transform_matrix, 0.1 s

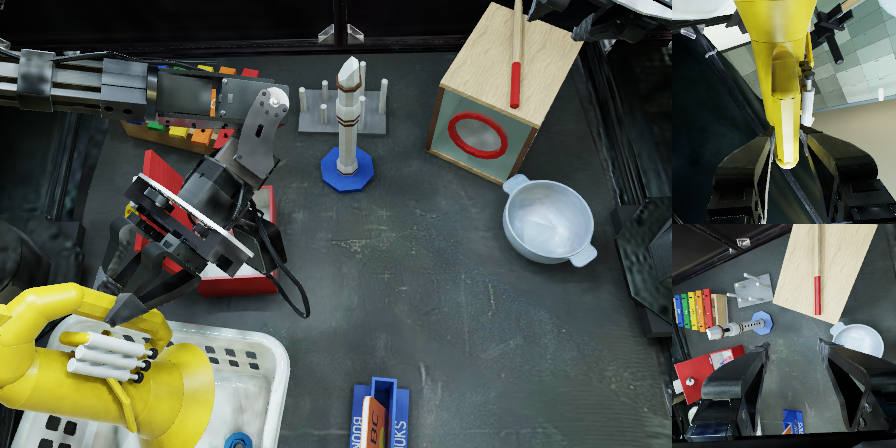R 148 -211 331, 43 24 -87, -19 -92 -35, 45. L -132 209 303, -78 59 -22, -62 -66 43, 21. Camera -296 21 770, 45 -1 -89, -2 -100 -1
right matrix: 0.883 -0.187 0.430 0.148 -0.313 -0.918 0.243 -0.211 0.349 -0.350 -0.869 0.331; gripper: 0.045
left matrix: -0.103 -0.619 -0.779 -0.132 -0.469 -0.660 0.587 0.209 -0.877 0.426 -0.222 0.303; gripper: 0.021

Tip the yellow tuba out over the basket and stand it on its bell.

right matrix: 0.883 -0.186 0.430 0.148 -0.313 -0.918 0.245 -0.211 0.349 -0.351 -0.869 0.331
left matrix: -0.067 -0.519 -0.852 -0.135 -0.451 -0.746 0.490 0.167 -0.890 0.417 -0.184 0.309; gripper: 0.000
